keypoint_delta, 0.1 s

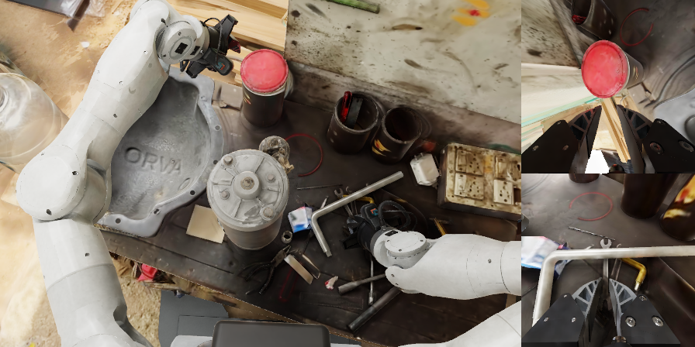R 231 1042 226, -24 82 52, 92 1 40, 12. L -65 825 557, 41 85 34, -64 53 -55, 25. Camera 1060, 0 95 32, 100 0 0

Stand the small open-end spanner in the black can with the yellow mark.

R499483502515508496494508487 L500500500497503497502498502
